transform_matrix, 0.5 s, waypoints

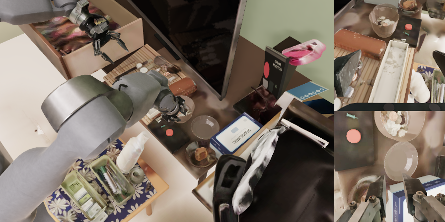R 608 -172 175, 46 1 -89, 89 2 46, 24. L 608 183 227, 19 -84 -51, -98 -22 0, 88. Camera 142 -593 1037, 41 44 -80, 73 -68 0
right matrix: -0.028 0.885 0.464 0.608 1.000 0.025 0.013 -0.172 0.000 0.464 -0.886 0.175; gripper: 0.024
left matrix: 0.114 -0.976 0.186 0.608 -0.492 -0.218 -0.843 0.183 0.863 0.004 -0.505 0.227; gripper: 0.088

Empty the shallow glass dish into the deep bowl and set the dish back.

right matrix: -0.030 0.884 0.466 0.606 1.000 0.027 0.015 -0.169 0.000 0.466 -0.885 0.179
left matrix: 0.113 -0.976 0.187 0.608 -0.491 -0.219 -0.843 0.184 0.864 0.004 -0.504 0.227
